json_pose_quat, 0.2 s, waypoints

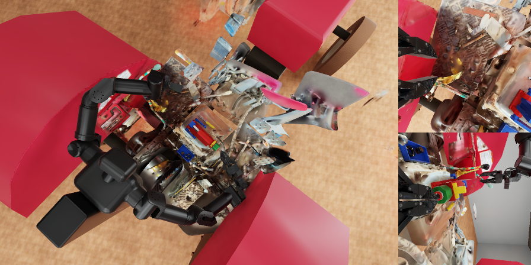R 484 -353 180, 33 92 -21, 93 -35 -10, 0. L 513 199 262, -10 11 -99, -91 -41 5, 42. Camera 324 -289 1586, 12 10 -99, 66 -76 0
{"right": {"position": [0.484, -0.353, 0.180], "rotation": [0.388, -0.657, -0.415, -0.495], "gripper": 0.000}, "left": {"position": [0.513, 0.199, 0.262], "rotation": [0.020, -0.837, 0.542, 0.072], "gripper": 0.042}}

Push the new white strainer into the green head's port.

{"right": {"position": [0.482, -0.351, 0.178], "rotation": [0.426, -0.660, -0.356, -0.506]}, "left": {"gripper": 0.043}}
